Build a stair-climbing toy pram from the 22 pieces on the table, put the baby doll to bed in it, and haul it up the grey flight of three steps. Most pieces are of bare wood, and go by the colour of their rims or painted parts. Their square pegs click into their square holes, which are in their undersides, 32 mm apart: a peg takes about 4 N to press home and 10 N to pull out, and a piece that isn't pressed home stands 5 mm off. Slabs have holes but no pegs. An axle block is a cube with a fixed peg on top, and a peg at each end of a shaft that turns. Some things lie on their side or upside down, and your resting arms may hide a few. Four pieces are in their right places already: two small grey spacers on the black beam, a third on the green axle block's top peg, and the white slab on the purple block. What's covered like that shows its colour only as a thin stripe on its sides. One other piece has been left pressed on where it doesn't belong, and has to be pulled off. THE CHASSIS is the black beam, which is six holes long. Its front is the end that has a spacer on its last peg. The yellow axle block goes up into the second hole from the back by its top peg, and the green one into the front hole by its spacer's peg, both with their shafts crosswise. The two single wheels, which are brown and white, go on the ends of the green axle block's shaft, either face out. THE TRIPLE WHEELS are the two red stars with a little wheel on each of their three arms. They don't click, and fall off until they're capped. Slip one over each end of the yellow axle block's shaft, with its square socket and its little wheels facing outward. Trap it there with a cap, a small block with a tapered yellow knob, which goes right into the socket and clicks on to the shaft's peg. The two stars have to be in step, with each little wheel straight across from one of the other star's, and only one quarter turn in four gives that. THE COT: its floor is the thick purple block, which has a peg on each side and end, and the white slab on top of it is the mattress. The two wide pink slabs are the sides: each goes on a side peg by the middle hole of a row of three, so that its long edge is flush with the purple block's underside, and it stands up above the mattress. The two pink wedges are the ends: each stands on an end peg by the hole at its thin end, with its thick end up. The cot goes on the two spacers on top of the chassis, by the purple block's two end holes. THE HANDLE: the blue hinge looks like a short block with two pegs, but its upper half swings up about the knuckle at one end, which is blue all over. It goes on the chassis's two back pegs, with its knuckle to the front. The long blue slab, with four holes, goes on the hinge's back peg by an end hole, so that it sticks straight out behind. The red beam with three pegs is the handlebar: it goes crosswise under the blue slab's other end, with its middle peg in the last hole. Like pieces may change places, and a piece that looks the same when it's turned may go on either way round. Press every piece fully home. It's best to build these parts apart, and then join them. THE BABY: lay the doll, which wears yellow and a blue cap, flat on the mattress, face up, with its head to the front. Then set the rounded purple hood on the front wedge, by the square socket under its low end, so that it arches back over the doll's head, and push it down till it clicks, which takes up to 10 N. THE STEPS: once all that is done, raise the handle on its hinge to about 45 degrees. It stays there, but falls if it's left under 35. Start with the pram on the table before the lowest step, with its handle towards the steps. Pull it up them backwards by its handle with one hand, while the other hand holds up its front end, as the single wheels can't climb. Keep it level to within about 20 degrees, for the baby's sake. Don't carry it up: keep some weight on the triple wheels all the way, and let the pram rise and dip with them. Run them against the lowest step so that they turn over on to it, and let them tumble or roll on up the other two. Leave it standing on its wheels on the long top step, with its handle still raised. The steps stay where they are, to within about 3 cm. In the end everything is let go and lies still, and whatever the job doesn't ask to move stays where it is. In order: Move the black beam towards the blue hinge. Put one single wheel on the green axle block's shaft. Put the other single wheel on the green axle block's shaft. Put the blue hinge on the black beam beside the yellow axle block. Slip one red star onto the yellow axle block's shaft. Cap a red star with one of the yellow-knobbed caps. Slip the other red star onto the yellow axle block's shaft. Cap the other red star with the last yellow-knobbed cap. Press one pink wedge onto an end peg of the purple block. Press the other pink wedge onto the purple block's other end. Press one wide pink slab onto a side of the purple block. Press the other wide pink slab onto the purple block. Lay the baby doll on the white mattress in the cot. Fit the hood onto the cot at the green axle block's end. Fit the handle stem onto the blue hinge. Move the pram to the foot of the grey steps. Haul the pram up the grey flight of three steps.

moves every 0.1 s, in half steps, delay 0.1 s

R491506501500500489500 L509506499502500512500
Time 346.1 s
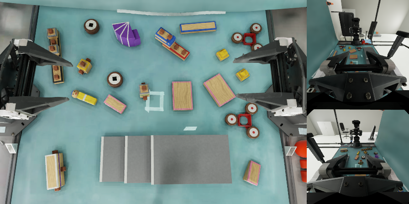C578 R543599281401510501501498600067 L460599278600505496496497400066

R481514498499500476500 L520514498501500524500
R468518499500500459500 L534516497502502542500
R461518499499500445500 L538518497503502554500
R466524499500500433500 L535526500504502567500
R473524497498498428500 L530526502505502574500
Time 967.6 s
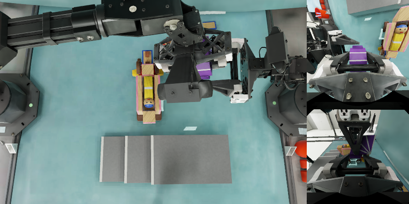C578 R530621293402520503503500600052 L528617296539592495408539506056

R501512503 L502494501
R501512503 L502494501
R501510503 L501494498
R501510503 L503494499
R501512503 L501496498
R501510503 L501496498
R501512503
R501512503
R501510503
R501510503
R501510503
R501510503
R500510504
R501510503
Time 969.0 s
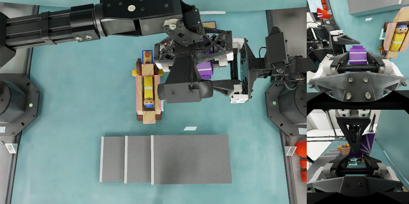C578 R530622293402521503503500600052 L529616295540592495409540506056

R501512503
R518508503
R536504502
R549502519510504491500
R553504533523506488500
R526514572547512472491 L487506484499500506490
R498526601566518458491 L476504470497500512490
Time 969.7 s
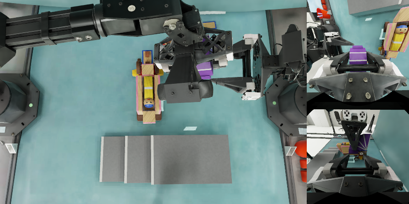C578 R537620296403524507505489599051 L528616295540592495408540505056

R476528618576514450495 L451506442497500523490
R468528621571510445500 L435506427496498529490
R475534624567506439500 L417506415499498534490
R481534622562504435500 L404506414501498539490
R487538616558496431500 L405502427504498536490
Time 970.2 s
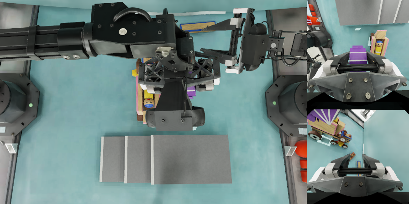C578 R534628321420549534493436577044 L516617281522597493403522502056

R491542613553492427500 L410502440507496535490
R498542606545482424500 L425502457507496529490
R503546599535480422500 L434506466506496527490
R512550590523478425500 L458518482506498518490
R515550582520472422500 L478528495504500510490
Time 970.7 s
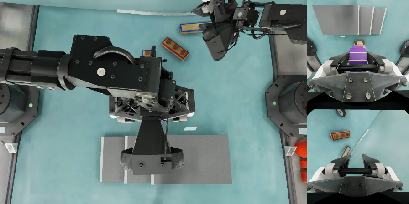C578 R535640345454574549436434539044 L498616267500600496400500499056

R521552574511466422500 L490526502
R524552567505462422500 L496516505
R525548554497462429500 L498508504
R525542548492462436500 L500506504
R520534535489466450500 L500506504
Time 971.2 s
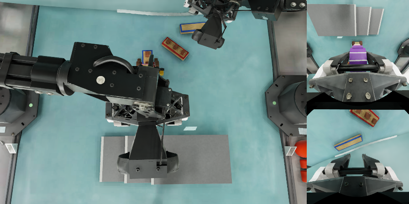C578 R540650357484589543403477511044 L497619267498600497400498499056

R517528527489472460500 L499506506
R514532519491484475500 L498506504
R507534514497492488500 L498506504
R504520510 L501506503
R503506508 L498506504
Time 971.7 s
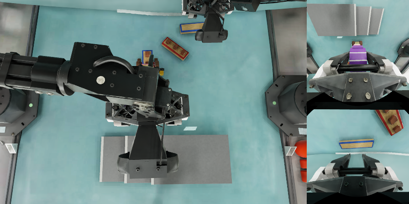C578 R543659361498594535400500495044 L497619267498600497400498499056

R503500508 L500506504
R503498508 L501506503
R506498507 L501506503
R504496506 L501506503
R506498507 L501504503
R503496508 L499504502
R506498507 L501506503
R503496508 L500506504
R503496508 L501506503
R504496506 L499506502
R506496507 L501506503
R503508519 L501506503
R501518529 L501506503
R503524523 L501506503
R508524512502502496500 L501506503
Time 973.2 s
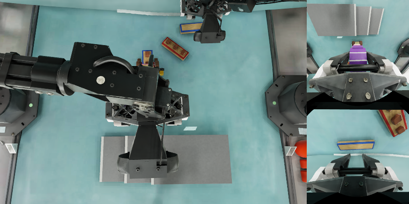C578 R543662362499594535400501494044 L497619267498600497400498499056

R506520507 L499506502
R506522502 L501504503
R506520502 L501506503
R506520502 L499504502
R504514486 L502506501
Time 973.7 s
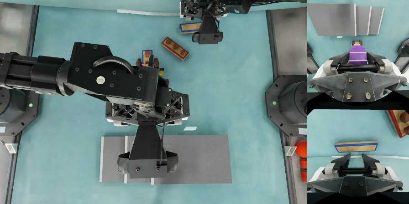C578 R543666364499593536400501495044 L497619267498600497400498499056

R502506470501500498500 L502504501
R501502461 L499506502
R499496461 L501506503
R502492464 L502504501
R502490464 L502504501
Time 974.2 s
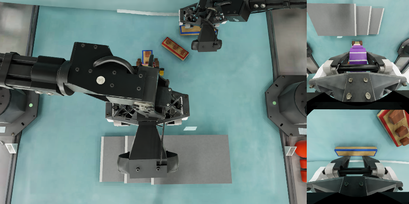C578 R543668358500593536400502495044 L497619267498600497400498499056

R501492461 L502506501
R501494461 L502504501
R503494473 L501506503
R504494486 L502506501
R505474498499504502500 L501506503
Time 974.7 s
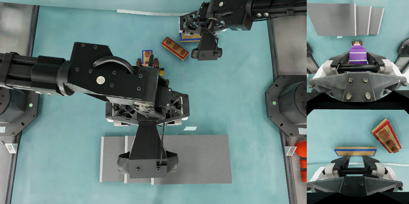C578 R542668352500593536400502494044 L497619267498600497400498499056

R506452502498508504500 L502506501
R501452503495534511500 L501504503
R497462503493560517500 L499504502
R491474501489578521500 L502504501
R491480496486584522500 L502506501
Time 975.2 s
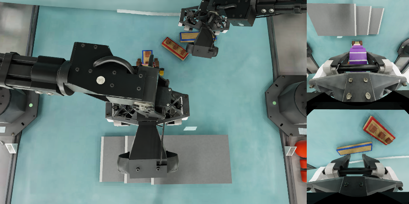C578 R542663350502595531402496519044 L497619267498600497400498499056

R490484493483588519500 L499504502
R489488491481588518500 L501506503
R486490487480588516500 L502506501
R484488487481588514500 L499504502
R486486487483582510500 L502506501
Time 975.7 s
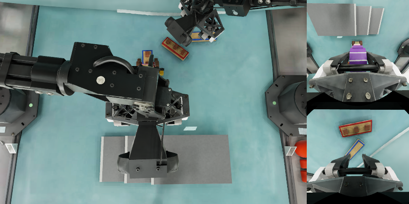C578 R539660346504599516437490577044 L497619267498600497400498499056

R486486487483574510500 L501504503
R487486490486562507500 L502506501
R488486493487554505500 L501506503
R491488496490542502500 L502504501
R491488501492532503500 L502504501
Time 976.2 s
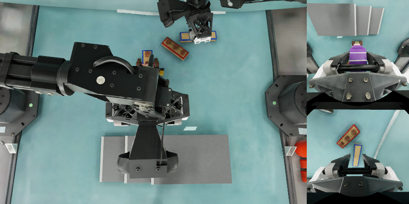C578 R535659341503600501486500599044 L497619267498600497400498499056

R495492502497518503500 L502506501
R498492506499508502500 L501504503
R499494508 L499504502
R499494506 L502506501
R499494506 L502506501
R499492508 L502506501
R501494509 L501504503
R499494508 L499504502
R501494509 L502504501
R499492508 L501506503
R499492508 L501504503
R499492508 L502504501
R499492508 L502504501
R502506510 L502504501
R507520514502498501500 L502504501
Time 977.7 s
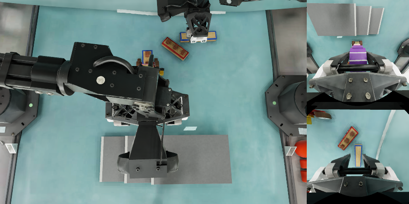C578 R535659341503600499493502600044 L497619267498600497400498499056

R508526517 L499504502
R513532516 L502504501
R510530513 L502504501
R510530507 L504504502
R509530504 L502504501
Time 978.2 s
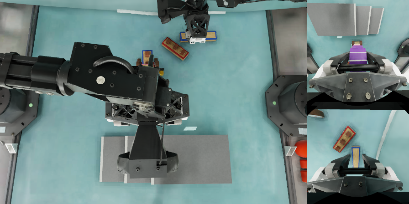C578 R535665343502600500492501600044 L497619268498600497400498499056

R507530503 L501504503
R507518503 L502504501
R510508502 L502504501
R510504502 L502504501
R510502502 L502504501
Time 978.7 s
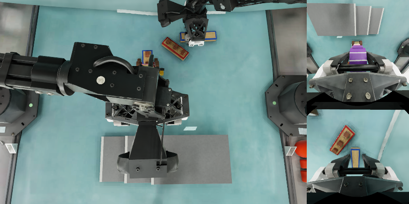C578 R535668343502600499492501600044 L497619268498600497400498499056

R507500503 L501504503
R509502504 L502504501
R509502504
R510500502 L501504503
R506498501
R507500503
R507500503
R509502504
R507500503
R507500503501500498460
R507500503501500498460
R507500503501500498470
R506500501501500498470
R508500501501502498470
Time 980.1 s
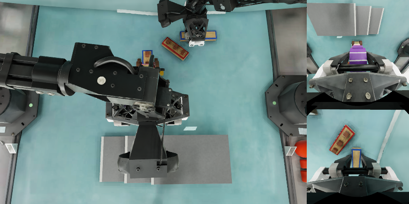C578 R535668343502600500492500600031 L497619268498600497400498499056

R507500503
R506500501
R506498502
R506500501
R506500501
R506500501
R506500501
R506500501
R506500501
R506498502
R506498502
R506498502
R506498502
R506500501
R506500501
R504500500
R505500498
R504500500
R504500502
R504500500
R506500501
R504478502 L502508501
R504456502 L504516502
R492444494499474502490 L503520503499500502490
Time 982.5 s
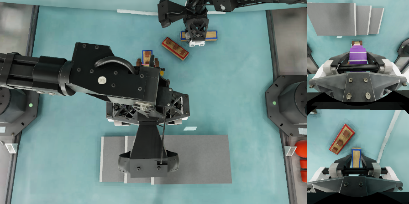C578 R537668343505600499492502600031 L497620268498600497400498499056

R472436490500450504490 L501522503
R455446483501430507490 L501520503
R446458473501420509490 L502520501497498501490
R447466471499424508490 L500518500
R452470475499432508490 L501520503
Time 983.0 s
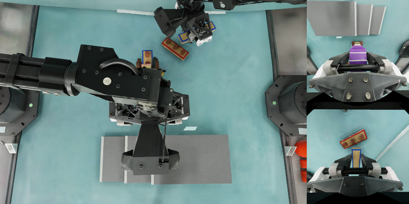C578 R533661339504600499450503586031 L497623268498600497400498499056

R461476479499444506490 L501514503
R465482481499452506490 L500510500
R473492486500466504490 L500506500
R478502491500478504490 L498506499
R484504496501488503490 L500504500
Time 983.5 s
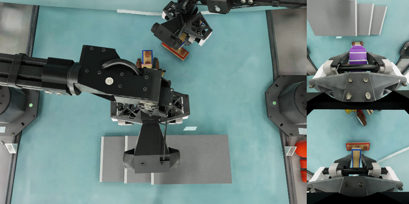C578 R528659335502600499421502562031 L498624268498600497400498498056

R486498498501494503490 L500506500
R490498498 L498506499
R488496497 L498506499
R489496495 L498506499
R487494499
R490494498
R487494499
R487494499 L498504499
R489494500 L498504499
R487494499
R489492500
R488492497
R489494500
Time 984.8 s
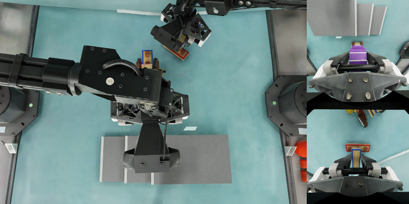C578 R527660335502600499420502560031 L497625268497600496400497498056

R490494498
R483494499500496504490 L500504500
R478492501502496505490 L500506500
R476492501501496507490 L500508500
R476494501502494505490 L500506500
R479494498500494504490 L501506498
R483492499 L500508500
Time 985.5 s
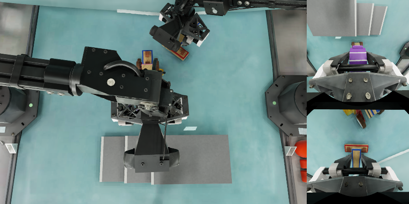C578 R525660335500600500419500559031 L497626268497600496400497498056

R486492498 L502508501500498500490
R487494499 L500510500
R487492499 L501508503
R487494499 L501504503
R487492499
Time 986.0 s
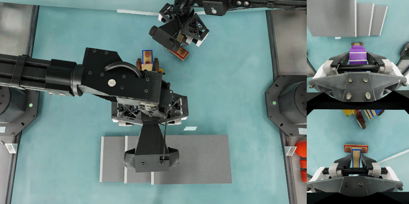C578 R525660335500600500419500558031 L497627268497600496400497498056

R487494499
R489494500
R494496499
R496496500
R496496500
hold
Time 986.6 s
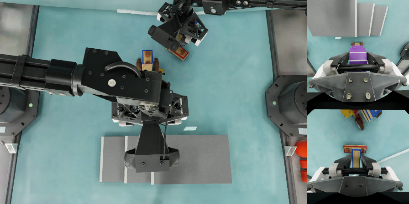C578 R524660336499600500418499558031 L497627268497600496400497497056

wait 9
R504504500501502498490
R510508498
R514510497501502494490
R518512494499502493490
R518512494499502493490
R515510495
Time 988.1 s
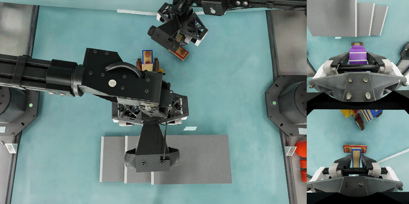C578 R524660336500600500418500557031 L497627268497600496400497497056

R513510495
R510508496
R510508496
R510508496
R506506496
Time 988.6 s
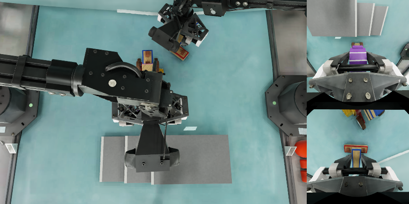C578 R525660335501600500418500557031 L497627268497600496400497497056

R506504496
R506506496
R505504498
R507504499
R506506496
R506506496
R507504499
R507504499
R507504499
R507504499
R510510498
R507512499499504497490
R504510500
R502506501
R502504501
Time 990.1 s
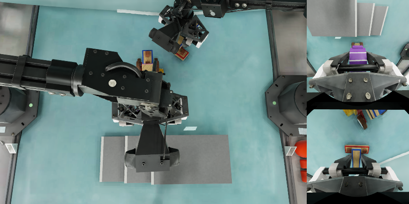C578 R526662335502600500419502559031 L497627268497600496400497497056

R504504502
R503504499
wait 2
R501502503
R500502504
R499504502
R499504502502504501490
R499508502500500500490
R499508502500494500490
R501508503500496500490
R500506500500500500490
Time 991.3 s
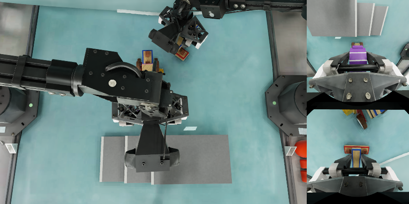C578 R525663335502600500419502559031 L497627268497600496400497497056

hold
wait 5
R502506501
R500510500
R506514501500500496490
R512518498499498493490
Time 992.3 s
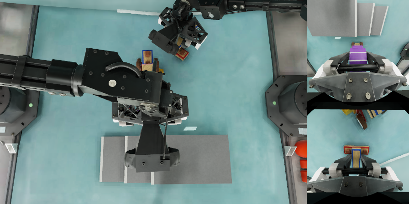C578 R525664335502600500419501559031 L497627268497600496400497497056

R514520497499498493490
R519524497498498490490
R519524497498498490490
R516522498499498493490
R516522498497498492490
